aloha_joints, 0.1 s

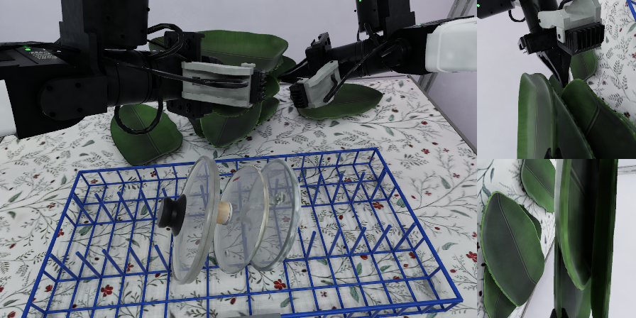R joints 17 127 103 -9 -43 -108, 530 -115 181, 38 83 -41, 26 33 91, 2. L joints -42 111 92 -2 7 79, 424 -11 259, 60 -71 -36, -42 11 -90, 2. Camera 37 -11 486, 69 -1 -73, -6 -100 -3
[-0.738, 1.940, 1.600, -0.039, 0.124, 1.372, 0.02, 0.298, 2.219, 1.790, -0.161, -0.748, -1.886, 0.02]

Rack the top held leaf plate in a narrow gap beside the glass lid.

[-0.759, 1.886, 1.560, -0.103, 0.067, 1.283, 0.00, 0.298, 2.219, 1.790, -0.161, -0.748, -1.886, 0.00]
